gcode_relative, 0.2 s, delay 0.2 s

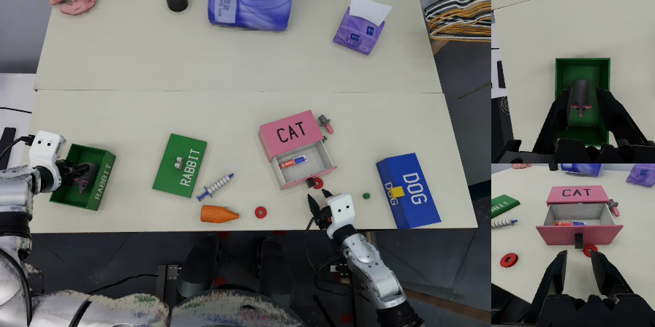R 284 -140 48, 72 44 -53, 51 -86 -2, 34. L 238 435 71, 49 -1 -87, 0 -100 1, 35. Camera 146 34 691, 27 2 -96, 19 -98 3

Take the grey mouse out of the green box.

T1 G91 G1 X-0.4 Y0.4 Z0.4 A0.0 B0.0 C0.0 S33.6
T2 G91 G1 X0.0 Y0.0 Z0.0 A0.0 B0.0 C0.0 S35.3
